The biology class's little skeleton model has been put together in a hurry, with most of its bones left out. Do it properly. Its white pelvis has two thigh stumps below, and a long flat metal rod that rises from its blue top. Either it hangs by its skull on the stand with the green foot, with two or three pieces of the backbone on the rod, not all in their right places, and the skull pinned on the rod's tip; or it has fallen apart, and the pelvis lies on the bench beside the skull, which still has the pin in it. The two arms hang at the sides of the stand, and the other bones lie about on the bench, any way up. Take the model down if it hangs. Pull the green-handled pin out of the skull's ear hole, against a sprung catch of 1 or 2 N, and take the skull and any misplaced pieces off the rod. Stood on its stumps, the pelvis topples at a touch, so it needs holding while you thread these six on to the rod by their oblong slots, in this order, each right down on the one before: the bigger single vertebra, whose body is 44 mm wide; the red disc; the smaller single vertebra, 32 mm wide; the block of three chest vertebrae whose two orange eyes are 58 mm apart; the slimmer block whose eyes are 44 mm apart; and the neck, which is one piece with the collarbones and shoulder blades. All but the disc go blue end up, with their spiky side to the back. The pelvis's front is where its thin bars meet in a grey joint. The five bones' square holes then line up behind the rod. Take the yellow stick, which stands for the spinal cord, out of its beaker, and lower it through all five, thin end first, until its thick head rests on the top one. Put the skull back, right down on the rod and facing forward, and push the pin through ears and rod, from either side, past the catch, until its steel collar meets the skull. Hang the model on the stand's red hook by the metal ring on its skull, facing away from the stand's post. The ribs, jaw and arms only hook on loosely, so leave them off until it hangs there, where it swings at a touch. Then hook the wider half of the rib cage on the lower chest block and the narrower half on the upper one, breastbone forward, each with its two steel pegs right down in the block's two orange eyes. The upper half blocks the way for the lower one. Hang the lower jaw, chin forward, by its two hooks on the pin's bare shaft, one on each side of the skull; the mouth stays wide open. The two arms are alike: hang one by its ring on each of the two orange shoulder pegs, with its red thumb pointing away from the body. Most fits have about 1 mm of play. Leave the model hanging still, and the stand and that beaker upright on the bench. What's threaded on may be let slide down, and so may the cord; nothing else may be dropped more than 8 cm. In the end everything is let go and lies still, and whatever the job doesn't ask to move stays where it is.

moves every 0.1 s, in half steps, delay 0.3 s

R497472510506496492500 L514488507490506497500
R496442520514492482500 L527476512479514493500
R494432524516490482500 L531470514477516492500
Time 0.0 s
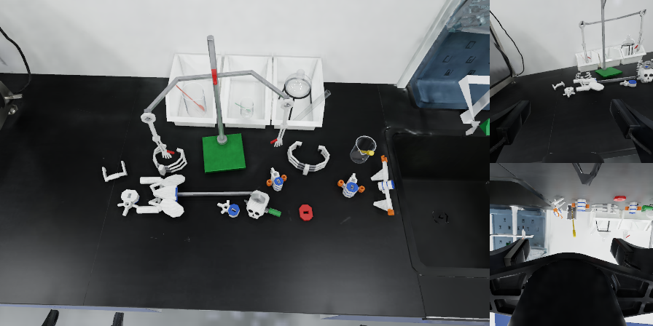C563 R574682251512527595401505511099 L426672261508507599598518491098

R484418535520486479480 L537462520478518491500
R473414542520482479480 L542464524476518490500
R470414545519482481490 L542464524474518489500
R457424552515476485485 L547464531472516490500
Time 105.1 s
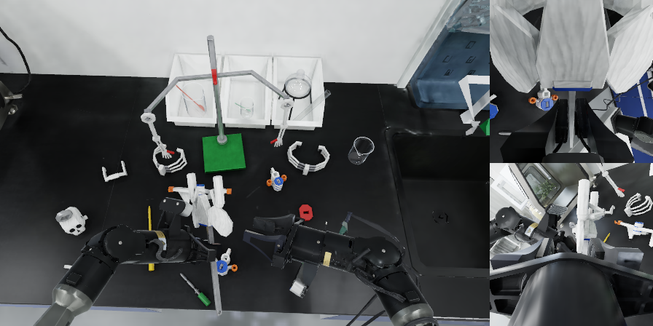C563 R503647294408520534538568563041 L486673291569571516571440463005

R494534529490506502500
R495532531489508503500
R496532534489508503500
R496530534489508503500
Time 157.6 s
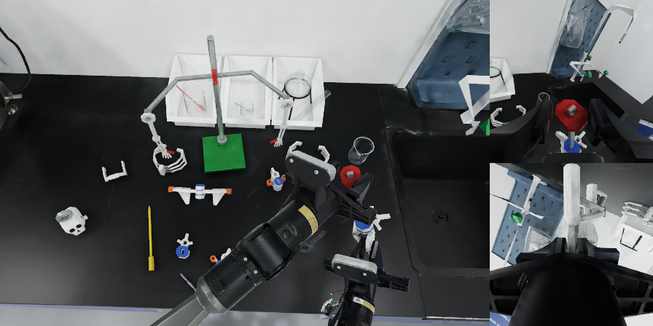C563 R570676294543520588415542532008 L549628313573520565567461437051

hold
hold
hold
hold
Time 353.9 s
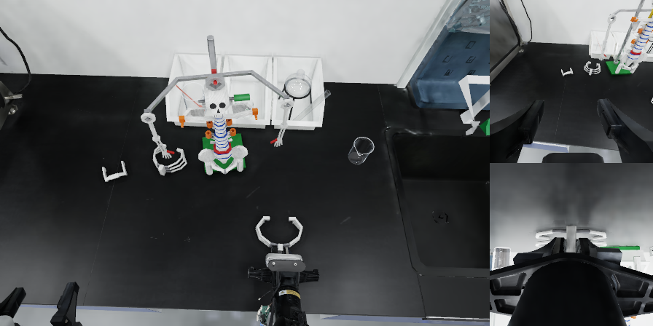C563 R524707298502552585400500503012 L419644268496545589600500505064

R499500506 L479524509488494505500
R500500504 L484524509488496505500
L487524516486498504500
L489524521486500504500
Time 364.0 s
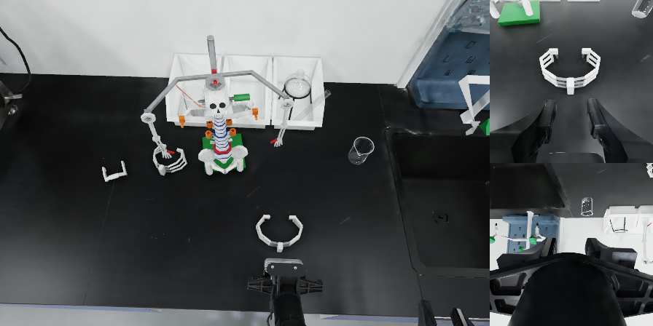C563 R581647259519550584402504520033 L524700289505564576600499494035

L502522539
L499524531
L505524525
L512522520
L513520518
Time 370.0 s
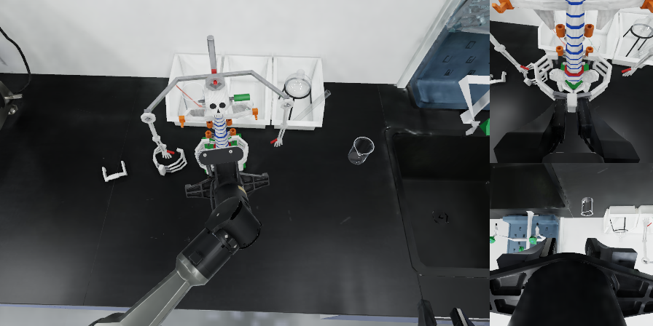C563 R581647259520550585402504520033 L491658329488566574599501515011

L500492500
L500494500
L498494499
L498496499
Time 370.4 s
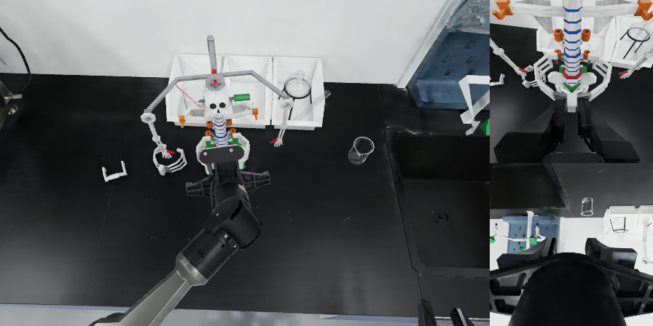C563 R581647259520550585402504520033 L492657330489565575599500514011

hold
hold
hold
hold
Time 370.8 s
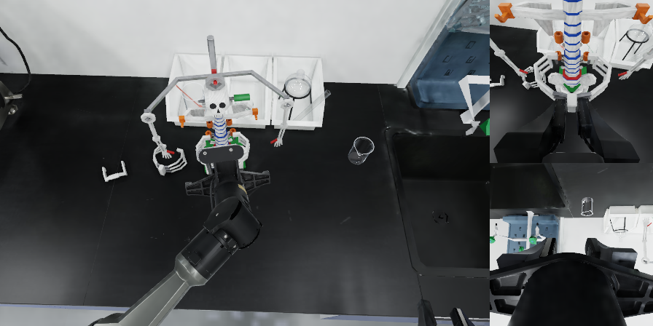C563 R581647259520550585402504520033 L491656330490565576599500514011

hold
L499500506
L499498511
L499498511
L498506508
L499514506
L502518505
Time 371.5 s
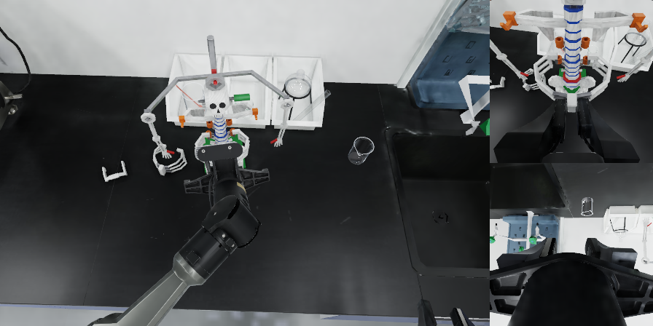C563 R581647259520550585402504520033 L491654331490563577599499513011

L503516504
L502518501
L503518499
L501518498495498502490
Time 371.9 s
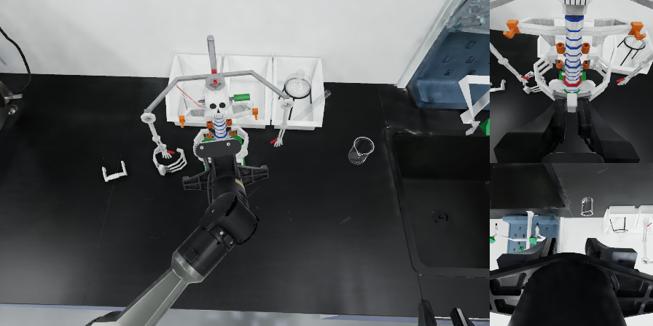C563 R581647259520550585402504520033 L491653332490563577599499513011

L501518498495498502490
L503514499
L503510499
L503504499
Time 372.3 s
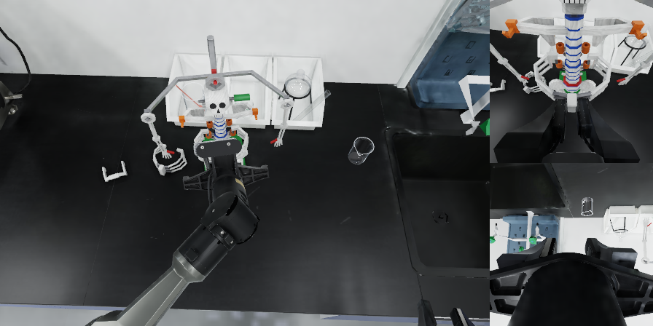C563 R581647259520550585402504520033 L491654332490563577599500513011

hold
hold
hold
L503500495498502499490
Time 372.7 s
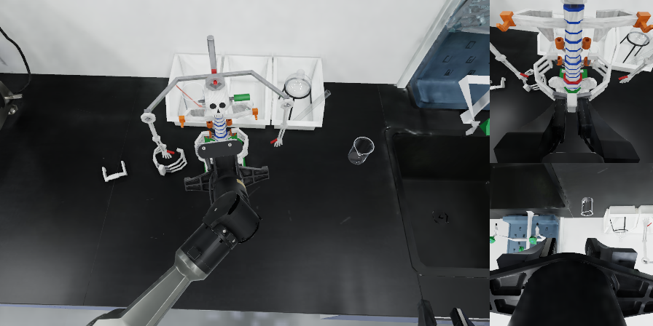C563 R581647259520550585402504520033 L491655332489564576599501514011

L506502489
L504500488
L502500488500502500490
L503496486
L504492488
L505488491
L505488494
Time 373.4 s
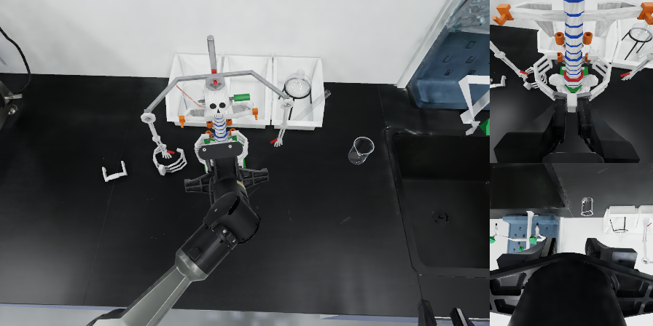C563 R581647259520550585402504520033 L491657331489566575599502514011

L505488496
L506488497
L506490497
L505492496
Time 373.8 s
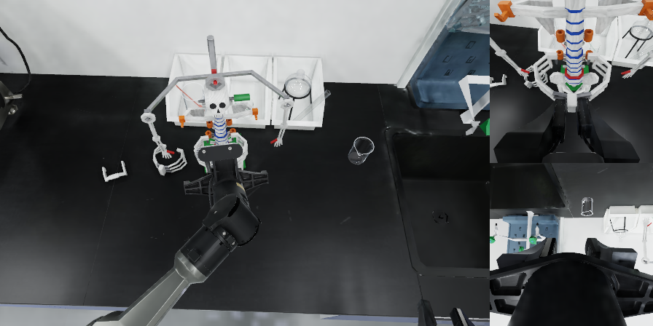C563 R581647259520550585402504520033 L491657330489566574599502513011

L503494499
L500496500
hold
hold
hold
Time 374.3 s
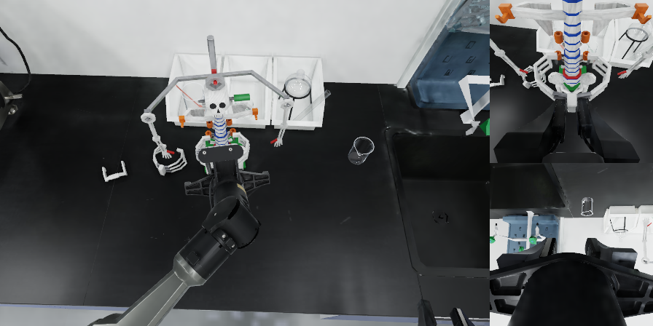C563 R581647259520550585402504520033 L491656330490565575599500513011

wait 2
L498502504
L499504506499502502490
L497504510
L493504514
L493504514
L494504515
L496506516
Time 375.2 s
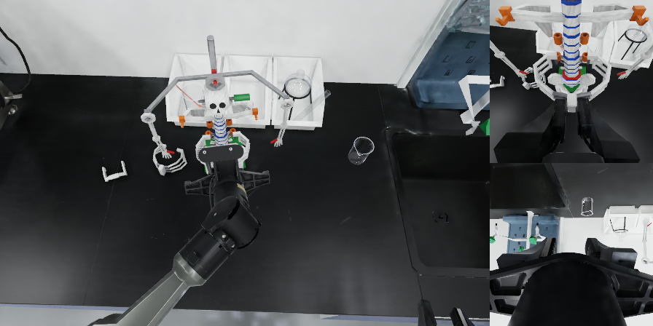C563 R581647259520550585402504520033 L492655330491565576599501512011

L499508515
L500508509
L501506503496498498490
L502506501
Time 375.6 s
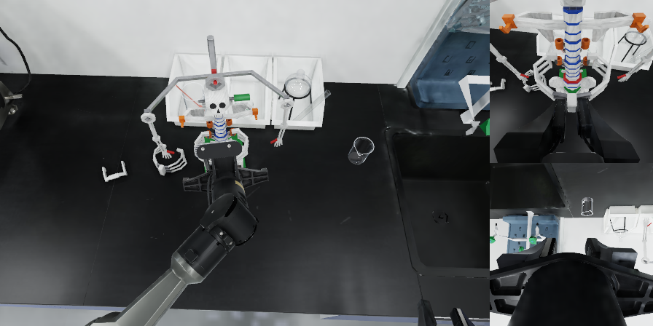C563 R581647259520550585402504520033 L491654331491564576599501512011

L500508500
L499512502
L499516502
L499514502
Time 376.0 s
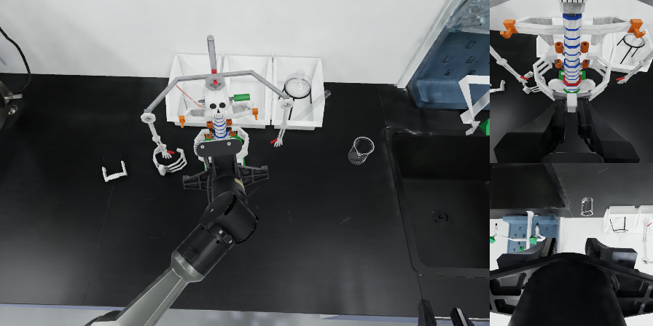C563 R581647259520550585402504520033 L491653332491563577599500512011

L499514502
L499512502
L499508502
hold
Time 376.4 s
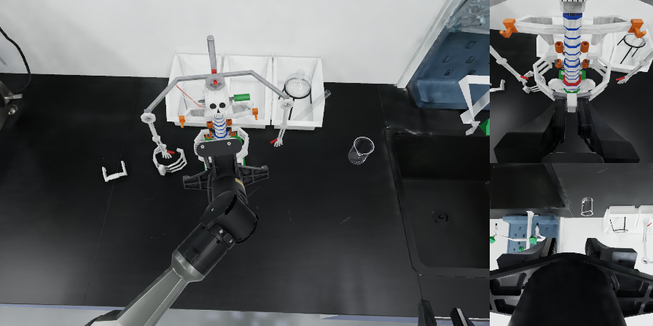C563 R581647259520550585402504520033 L491653332491564577599500512011

hold
hold
hold
hold
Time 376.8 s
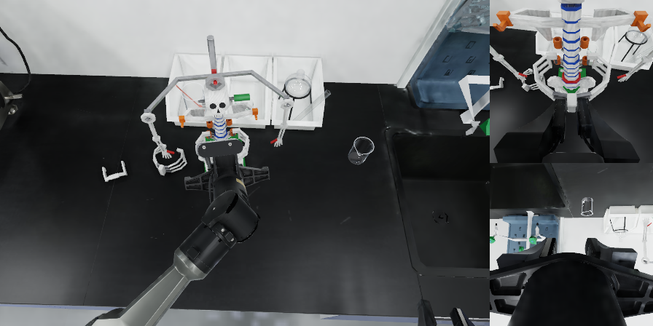C563 R581647259520550585402504520033 L491655332491565575599500512011

hold
L501498503502502501490
L502498505
L500500509503504499490
L500500513
L499504515502504501490
L498508512499502502490
L501506512
L502502513
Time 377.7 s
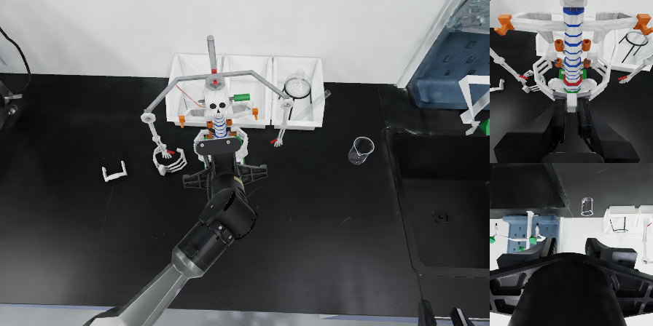C563 R581647259520550585402504520033 L490655333491565576599501512011

L503500511
L502500510
L500500509
L500500509
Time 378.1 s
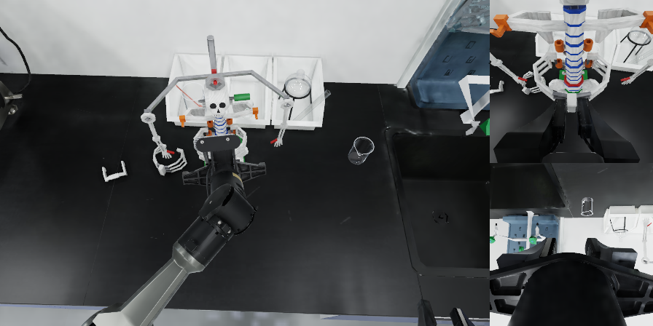C563 R581647259520550585402504520033 L490656335491565575599501511011

L503496504
L504494497501500498490
L505494496
L504496497
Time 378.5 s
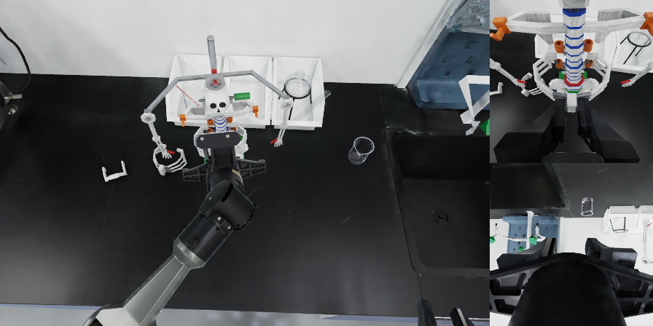C563 R581647259520550585402504520033 L490656337491565575599501511011

L502496496
L501496498
L502496496
L501496498
L501494498
L501494498
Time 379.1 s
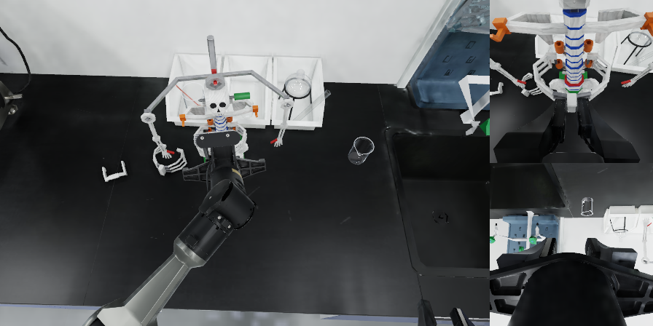C563 R581647259520550585402504520033 L490656337490565575599501511011

L503494499
L502496501
L502496501
L502496501
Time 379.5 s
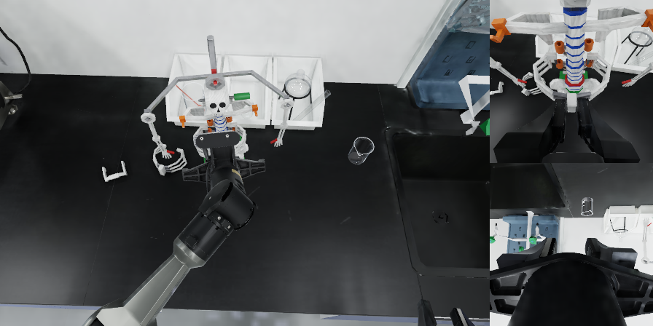C563 R581647259520550585402504520033 L490656337490565575599501512011

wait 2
L501498503
L500500504
L505500507504496500490
L509500509507494499490
L511502510507492499490
L511508510506492501490
L508508506505492503490
L504508502503494504490
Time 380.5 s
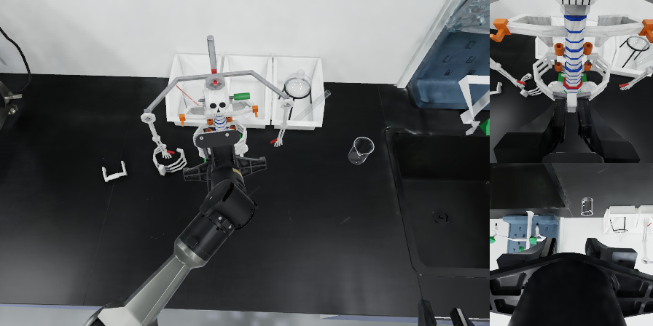C563 R581647259520550585402504520033 L491655338490564577599499513011

L503500495504496502490
L503492490
L504494488504500502490
L503494486
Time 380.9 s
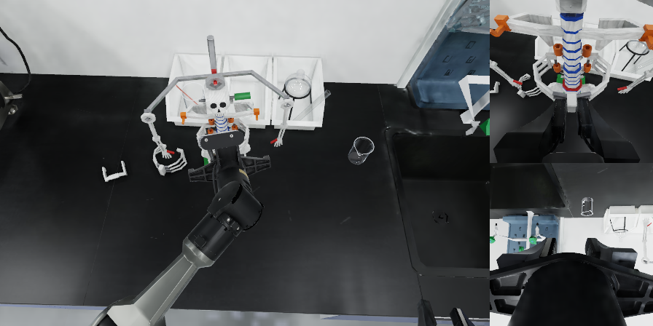C563 R581647259520550585402504520033 L492656338489562578599498516011

L502494483
L504494484
L504494484
L504494484
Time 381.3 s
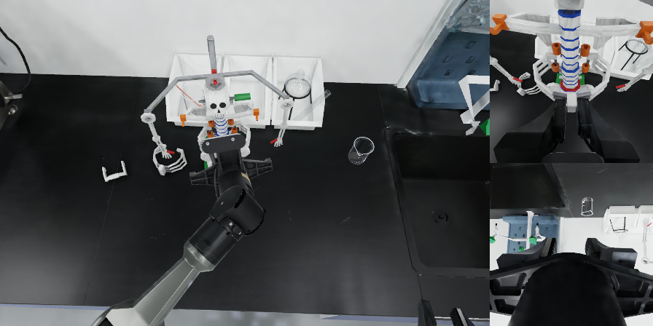C563 R581647259520550585402504520033 L493656337489562578599497516011

L501494485
L501494485
L500498487501500503490
L497506489498498504490
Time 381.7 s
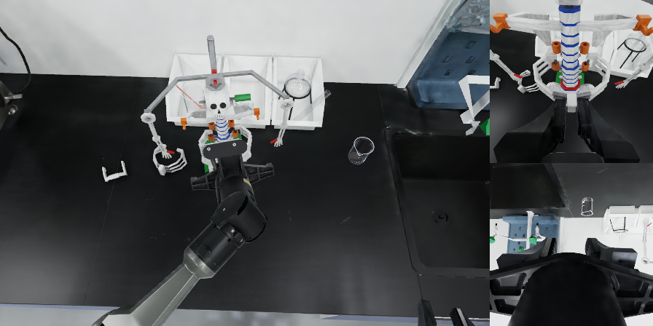C563 R581647259520550585402504520033 L494656334489561578599497516011

L494508495
L495508497
L495506497
L495506497
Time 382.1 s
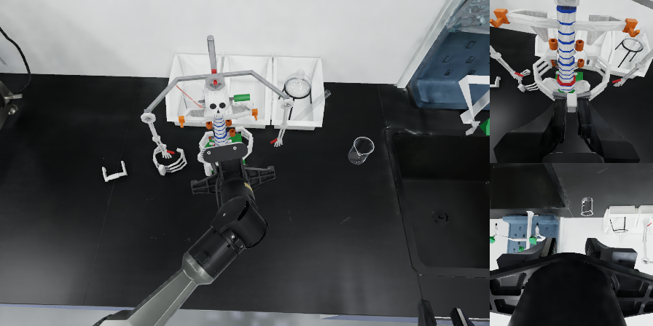C563 R581647259520550585402504520033 L494655332490561578599496516011

L495506497
L495506497
L496504498
L496504498
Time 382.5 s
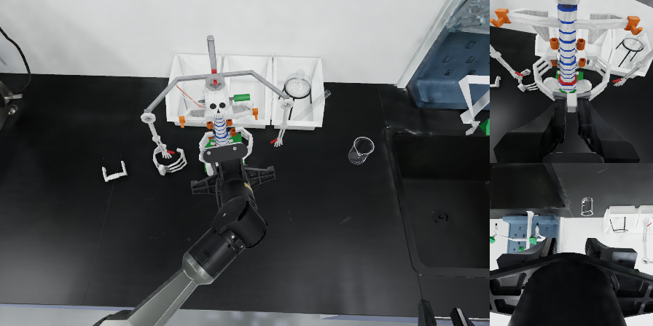C563 R581647259520550585402504520033 L494655332489561578599496516011

L496504498
hold
hold
hold
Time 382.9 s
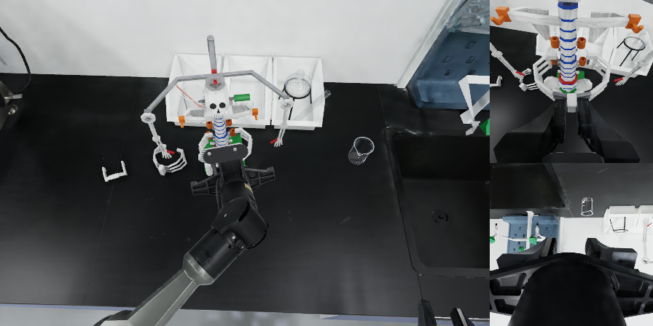C563 R581647259520550585402504520033 L494656332488561578599498517011

L494500503496502500490
L490500506493502501490
L486498509492504503490
L487498507492504503490
L489504508490504502490
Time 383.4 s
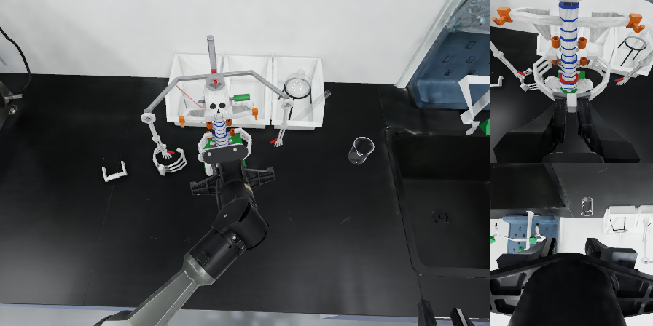C563 R581647259520550585402504520033 L493656331488562578599498516011

L495506506493502501490
L497506505
L500508504
L502508505
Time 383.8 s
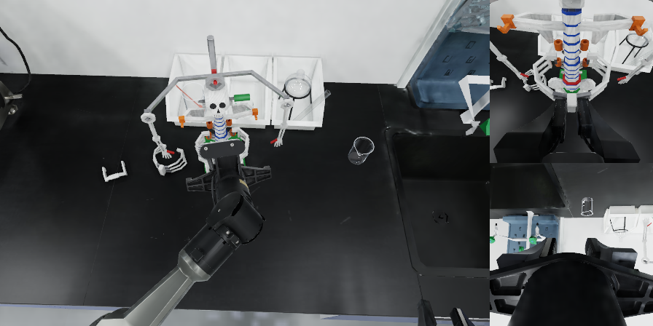C563 R581647259520550585402504520033 L492654332488564576599501515011

L502508505
L502508505
L502506505
L501502503
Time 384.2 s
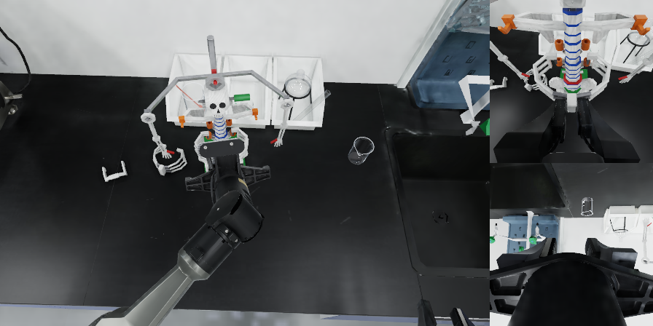C563 R581647259520550585402504520033 L491654332488565575599501515011

hold
hold
hold
L503496506501502498490
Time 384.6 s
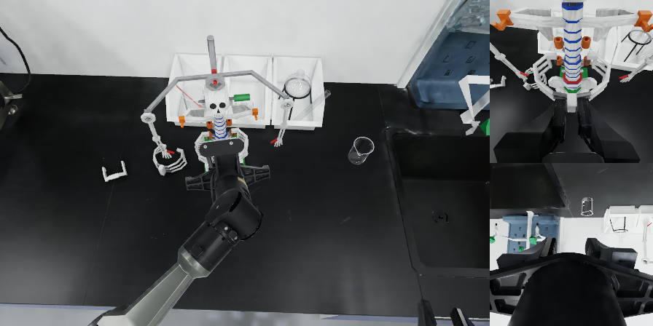C563 R581647259520550585402504520033 L491655332488566575599501515011

L503494511
L504494514504502497490
L501498514
L500502513
L498502512
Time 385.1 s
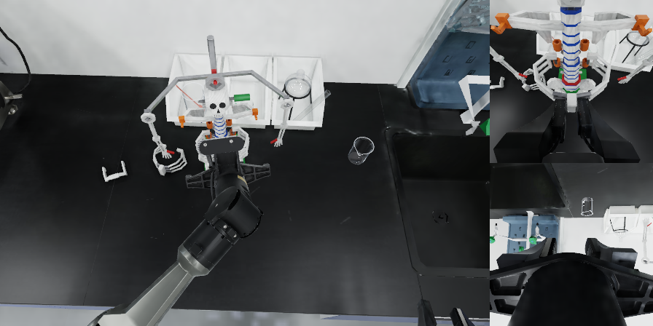C563 R581647259520550585402504520033 L492655333489565575599500514011

L498502512
L500500513
L502498510
L503498506
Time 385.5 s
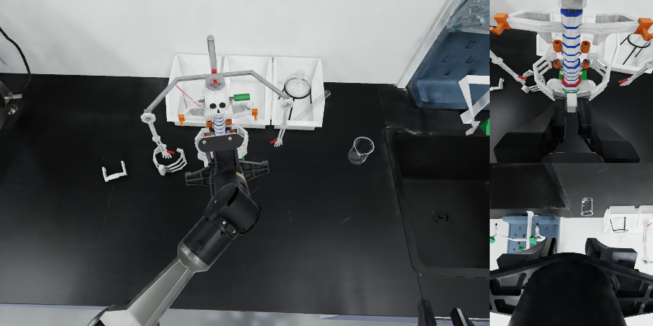C563 R581647259520550585402504520033 L491655335489565575599500514011

L504498502
L504496500
L504498500
L502496501
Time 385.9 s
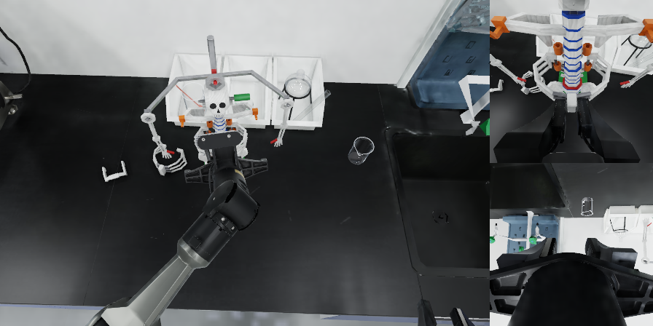C563 R581647259520550585402504520033 L491656336489565575599500514011

L502498501
hold
hold
hold
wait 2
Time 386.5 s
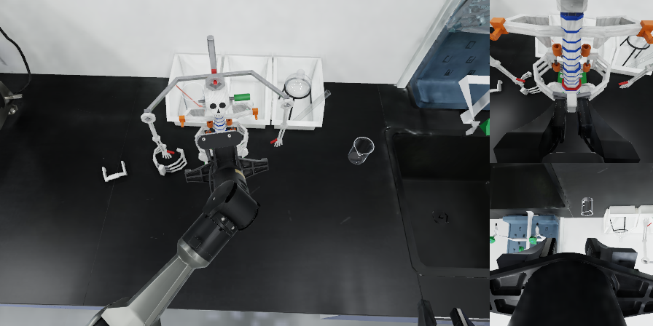C563 R581647259519550585402504520033 L491655337490565575599500514011

L500498500
L501498503
L501500503
L501504503503500499490
L498502504
L498498504
L496492503
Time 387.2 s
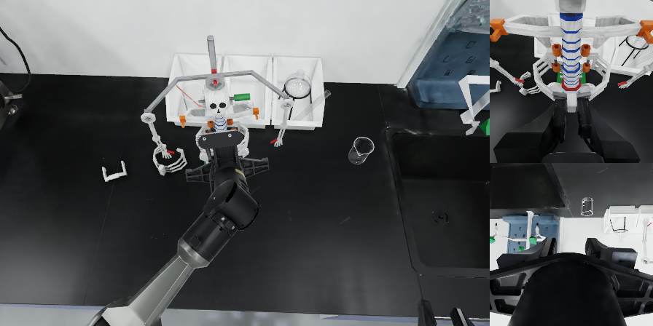C563 R581647259520550585402504520033 L492656337491565576599499513011

L495492502504498500490
L496498500502498501490
L496502498
L496502498499498502490
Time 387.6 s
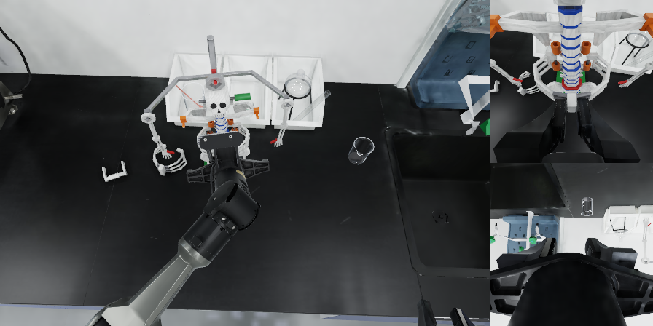C563 R581647259520550585402504520033 L492657337491565576599499513011

hold
L496494498
L496494498
L496494498
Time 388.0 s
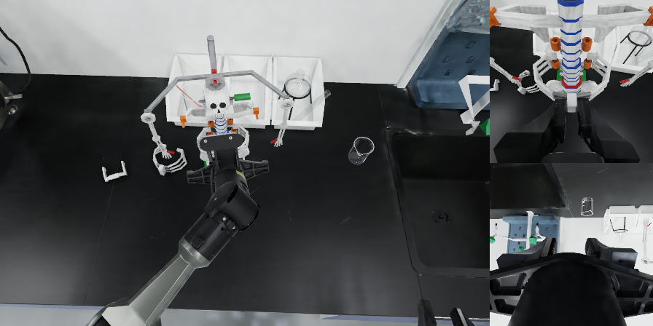C563 R581647259519550585402504520033 L492658337490565575599500513011

L496494498
L496494498
L496494498
L496496498
L497496501
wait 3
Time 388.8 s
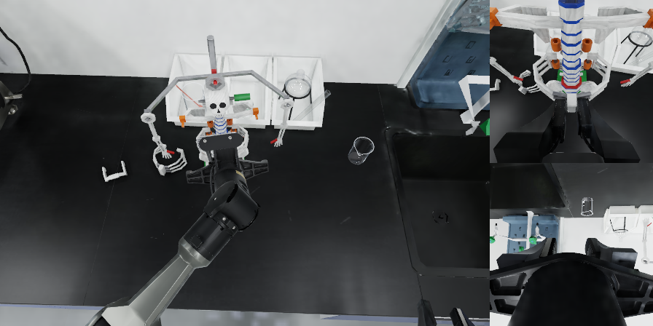C563 R581647259519550585402504520033 L491658337490565575599500514011

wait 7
L504502502
L502504501
L502508501498502499490
L503508499
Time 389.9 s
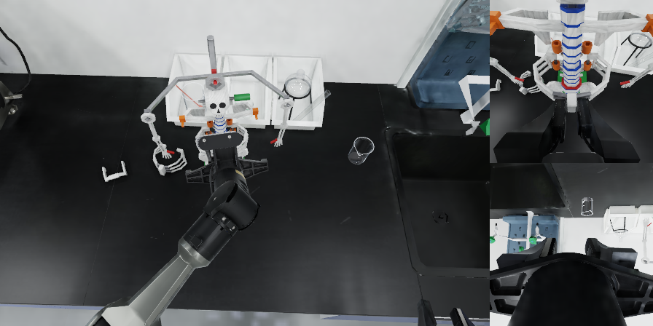C563 R581647259519550585402504520033 L491657337490565575599499514011

L503508499498504499490
L504508497
L504504497
L501504498499502497490
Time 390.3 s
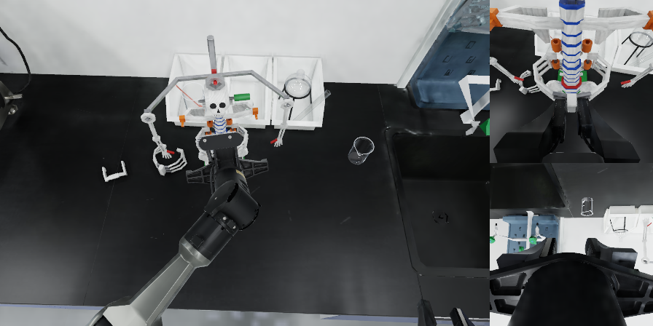C563 R581647259519550585402504520033 L491658337489565575599500514011

L499504497496502498490
L499504497
L501504498
L502502496
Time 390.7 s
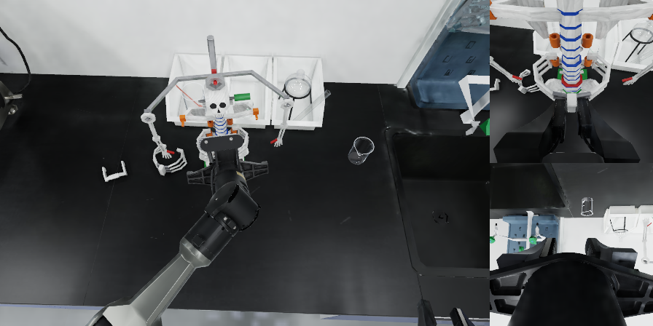C563 R581647259519550585402504520033 L491660337490566575599501513011

L502502496
L502502496
L502502496
L502502496
L504502497
L501502498
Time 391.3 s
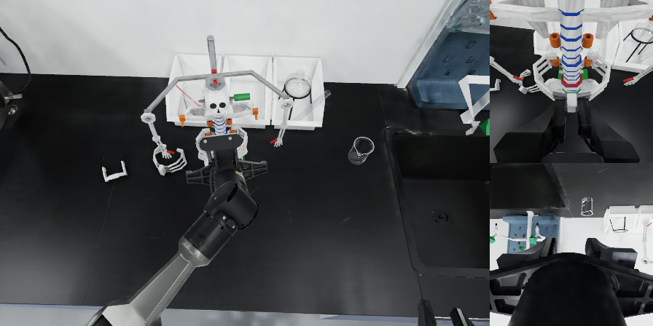C563 R581647259519550585402504520033 L491660337490566574599501513011

L501504498
hold
hold
hold
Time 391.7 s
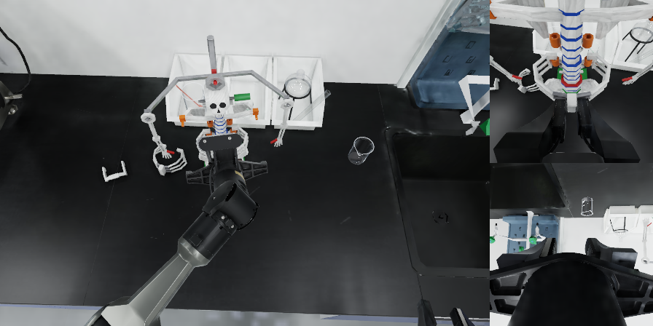C563 R581647259519550585402504520033 L491659337490567574599500513011

L500502500500498500516
L500502500500498500516
L500502500500500500511
hold
